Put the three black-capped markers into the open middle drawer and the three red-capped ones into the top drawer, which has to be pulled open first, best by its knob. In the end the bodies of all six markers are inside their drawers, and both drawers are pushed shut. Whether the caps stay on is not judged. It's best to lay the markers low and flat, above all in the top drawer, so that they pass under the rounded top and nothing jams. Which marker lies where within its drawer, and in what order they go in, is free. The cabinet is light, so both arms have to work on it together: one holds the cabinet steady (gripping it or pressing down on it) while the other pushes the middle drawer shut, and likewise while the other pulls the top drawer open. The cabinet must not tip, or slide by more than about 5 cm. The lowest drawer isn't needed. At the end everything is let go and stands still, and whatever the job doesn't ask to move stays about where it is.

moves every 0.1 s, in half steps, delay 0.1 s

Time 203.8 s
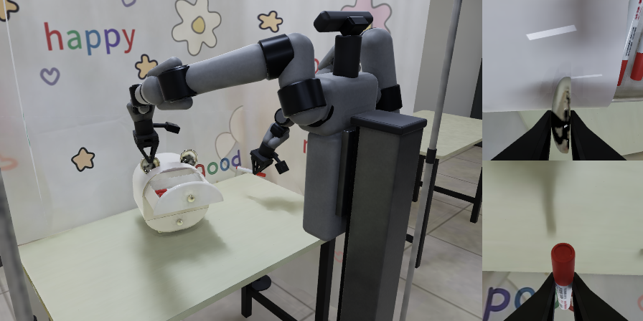C520 R514643602465591524437496422014e586533574 L428613549507600504539501408016e468537471

R472468443498478499490
R471466441499478502490
R469466440497478500490
R471466439497478500490
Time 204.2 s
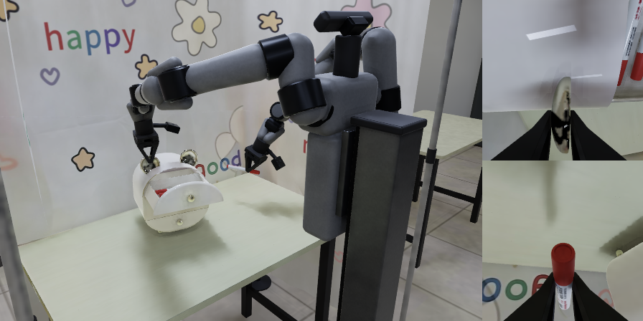C520 R508636590461591517449494414014e584528573 L428613549507600504539501408016e468537471

R469464440499478502490
R468464439497478500490
R468466439497478500490e476470482
R465462439499478502490e474470481
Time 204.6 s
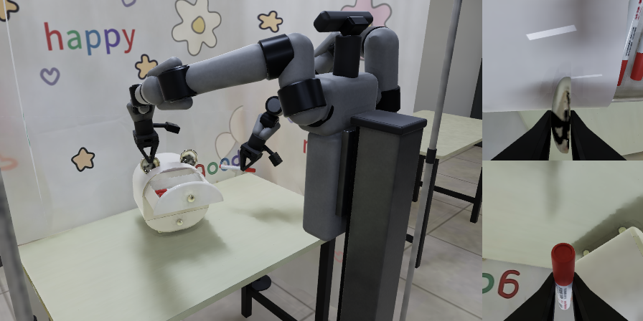C520 R503630578460591510462493408014e582523570 L428613549507600504539501408016e468537471

R466462438499478502490
R469466437497478500490
R466464438497478500490
R462460437497478503490
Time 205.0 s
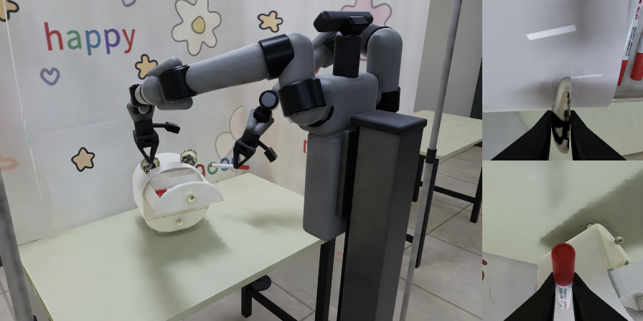C520 R496624567458591502476492403014e578519567 L428613549507600504539501408016e468537471

R465462436497478503490
R469464437497478500490
R464470438497478500490
R458476438499478502490
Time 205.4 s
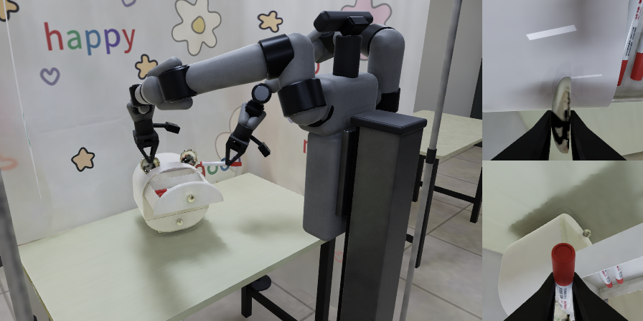C520 R490617555458590494491490401014e573516565 L428613549507600504539501408016e468537471

R455492439499478502490
R453500444499478502490
R448506443497478500490e443512475
R452510439496478499490e441516474
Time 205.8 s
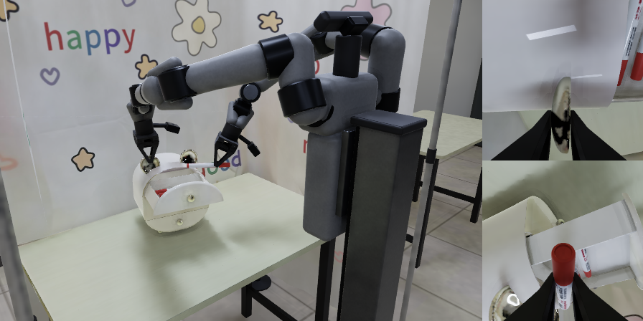C520 R480615543458590487506489401014e565517561 L428613549507600504539501408016e468537471

R454510440497478500490
R462510449497482500490
R468504460497488500490
R476504467497490500490
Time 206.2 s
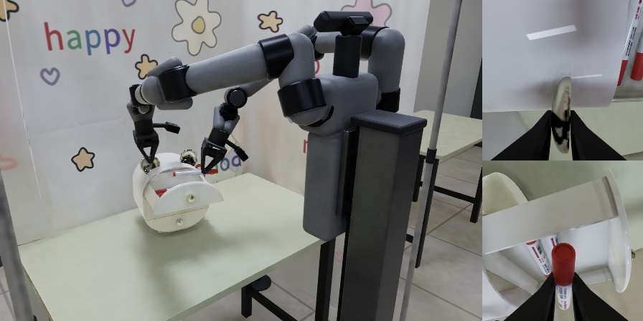C520 R472616534460589481519488403014e555520557 L428613549507600504539501408016e468537471

R478504473497490500490
R481504476498492499490
R482502477500494500490
R486500480499494502490
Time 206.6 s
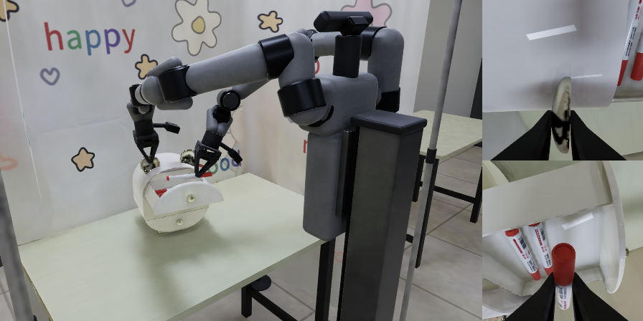C520 R468617529461589478525487404014e551523555 L428613549507600504539501408016e468537471

R490500484
R489500488497496500490
R488500487
R487498484498494499490e493516505
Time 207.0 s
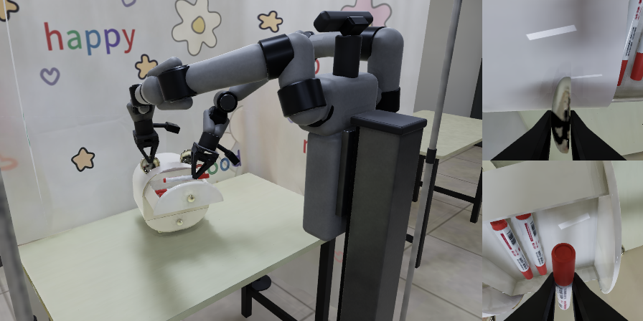C520 R466618527461589476528487405014e549524554 L428613549507600504539501408016e468537471

R492500485e496518507
R495500493
hold
hold
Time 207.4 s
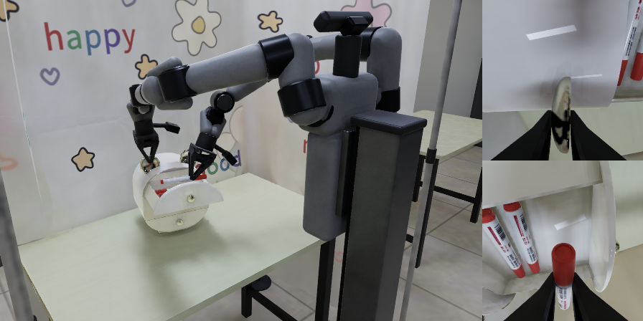C520 R464617524463589474530486406014e548526554 L428613549507600504539501408016e468537471

hold
R497514503
R496528502
R498538499
R501542496
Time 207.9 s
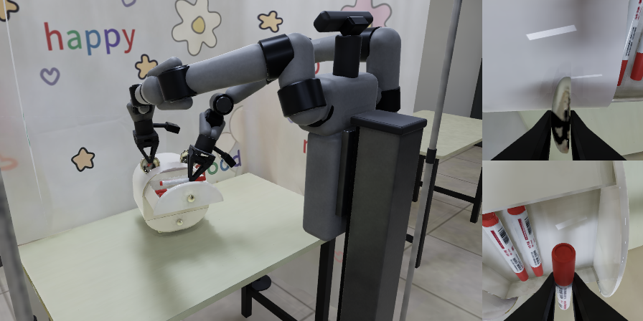C520 R464620525462589475530486406014e548528555 L428613549507600504539501408016e468537471

R501536498
R500528497
R500524497
R501520498e501520508
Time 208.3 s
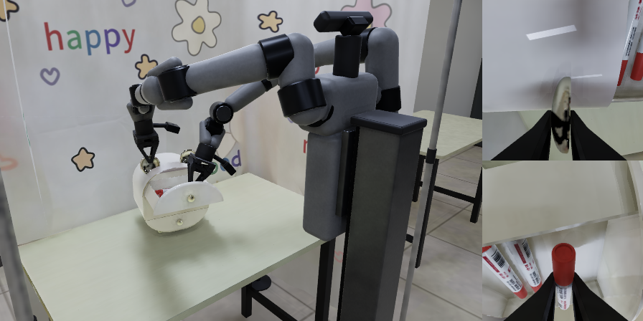C520 R464626525462589474530486406014e546533555 L428613549507600504539501408016e468537471

R503520500e502520510
R501516498
R499514502
R497512503
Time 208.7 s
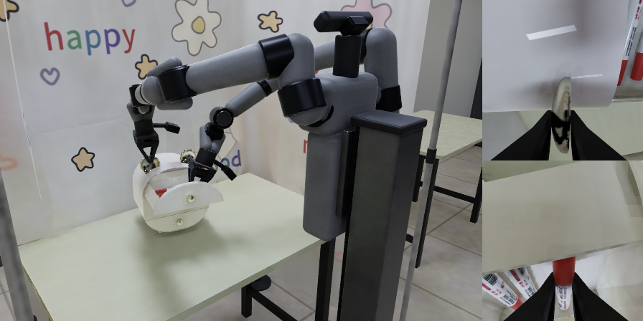C520 R464630525463589474531485406014e546536555 L428613549507600504539501408016e468537471

R500508500500502503514
R501504496500500503511
R503504497500500500508
R504504501
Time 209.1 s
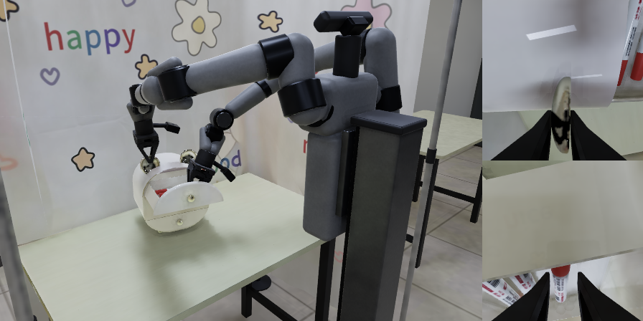C520 R463631525461589474530486406024e546537556 L428613549507600504539501408016e468537471

R504504501
R504504501
R503504500
hold
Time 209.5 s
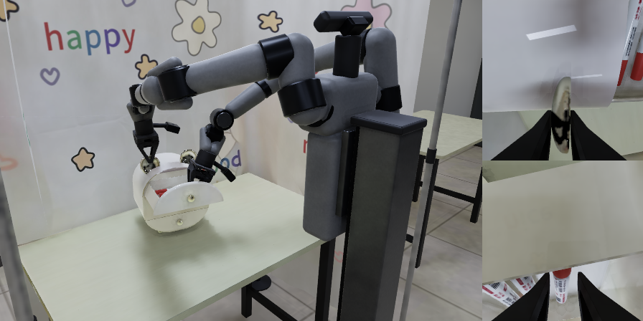C520 R463631525462589475530486406024e546537556 L428613549507600504539501408016e468537471

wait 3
R500486500
R500472500
R500444500500502500500
R496422502500506500500
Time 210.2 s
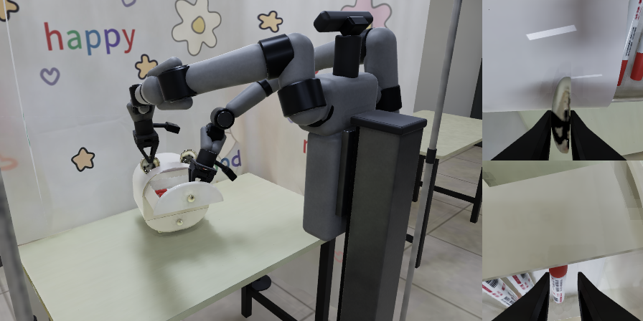C520 R465629524463589475530486406024e547535556 L428613549507600504539501408016e468537471

R498426496502518501520
R505444491504528501520
R513460485504534498511
R509462484503538500500
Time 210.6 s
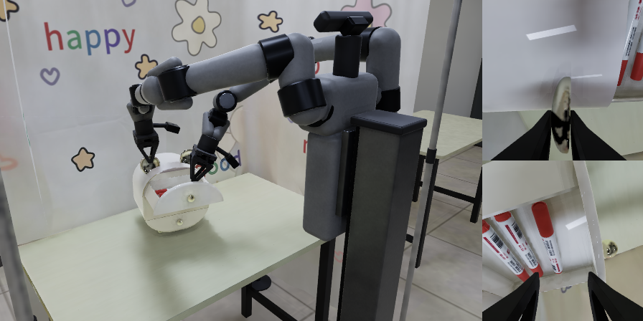C520 R466618522461590482516488402043e550527557 L428613549507600504539501408016e468537471

R505462481503540503500
R508464481504540501500
R510464479503538500500
R507462480503538500500
